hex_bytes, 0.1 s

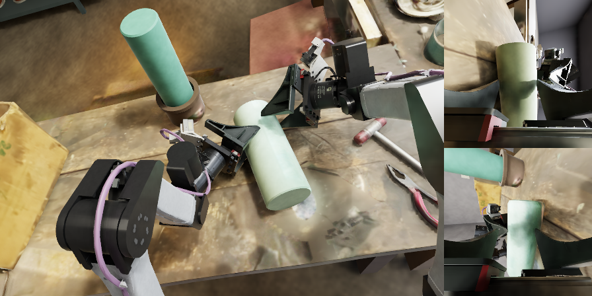R -10 606 431, -90 35 28, 41 89 19, 87. L -79 638 396, 51 23 83, 34 -94 5, 87. Camera 701, -19 84 50, 98 22 0

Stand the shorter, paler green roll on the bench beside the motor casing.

80785980B7C781182400082678C7F385C8327E5000
